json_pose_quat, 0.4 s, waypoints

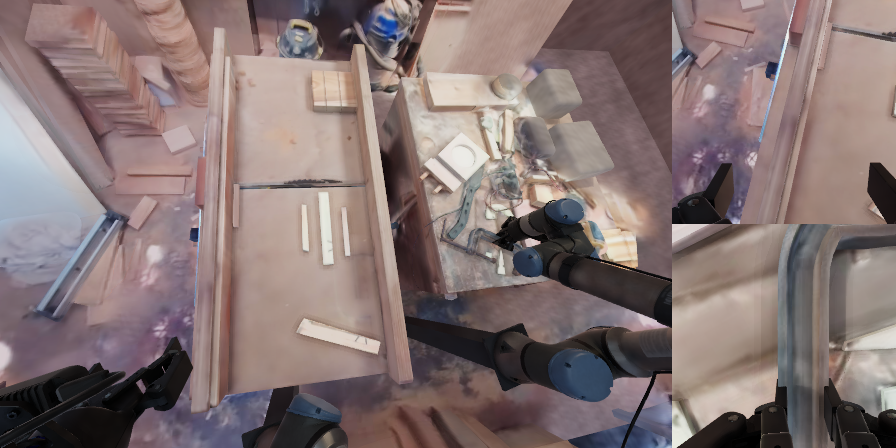R 374 -556 -25, -8 -11 -99, -80 60 -1, 25. L 371 462 427, 47 2 -88, 3 -100 -1, 88. Camera 386 237 839, 23 -21 -95, -28 -95 14
{"right": {"position": [0.374, -0.556, -0.025], "rotation": [0.060, 0.443, -0.894, 0.034], "gripper": 0.025}, "left": {"position": [0.371, 0.462, 0.427], "rotation": [0.008, -0.970, -0.016, -0.243], "gripper": 0.088}}

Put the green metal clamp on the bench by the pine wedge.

{"right": {"position": [0.373, -0.556, -0.026], "rotation": [0.062, 0.443, -0.894, 0.033], "gripper": 0.042}}
